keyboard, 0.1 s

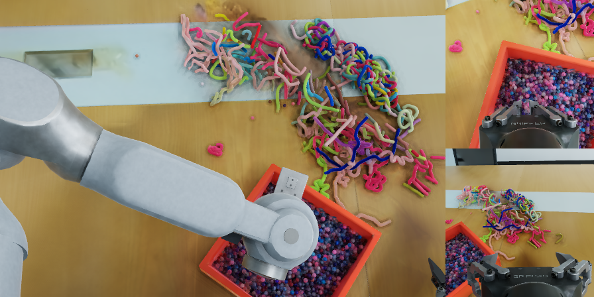R 373 840 143, -14 60 79, 99 2 16, 102. L 94 955 207, 9 97 23, 94 -1 -34, 14. Camera 1009, 0 94 35, 100 0 0

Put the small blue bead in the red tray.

L> z2
